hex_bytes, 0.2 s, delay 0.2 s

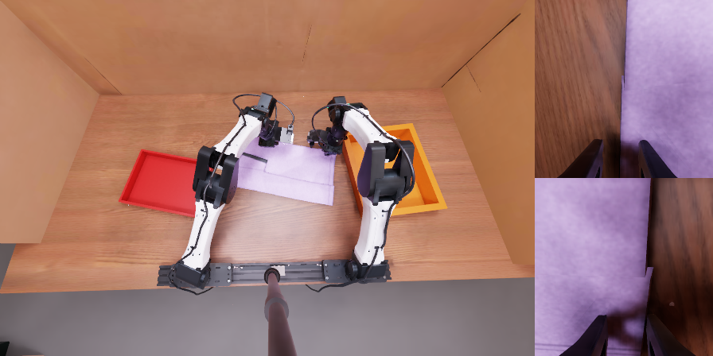R 245 779 391, 0 100 -2, 18 2 98, 23. L 36 775 439, 39 90 18, -18 26 -95, 22. Camera 796, 0 94 33, 100 0 0

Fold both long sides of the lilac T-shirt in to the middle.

80880680480A7F5802FFF7F87FB8007F57FF7FDFFF
